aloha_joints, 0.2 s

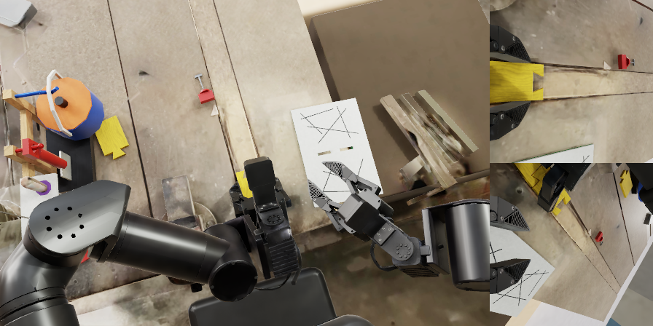R joints -136 -87 177 -154 -60 19 -45, 339 -179 86, 76 26 -59, 52 -79 32, 41. L joints -87 11 -126 -121 123 -38 84, 371 -45 16, 58 0 -81, -1 -100 -1, 57. Camera 206 16 890, 24 -6 -97, -26 -97 0
[-1.518, 0.197, -2.199, -2.118, 2.154, -0.655, 1.472, 0.56, -2.368, -1.512, 3.082, -2.679, -1.040, 0.332, -0.792, 0.40]

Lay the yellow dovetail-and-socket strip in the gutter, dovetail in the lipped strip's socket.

[-1.516, 0.196, -2.202, -2.111, 2.153, -0.656, 1.468, 0.15, -2.368, -1.512, 3.082, -2.679, -1.040, 0.332, -0.792, 0.38]
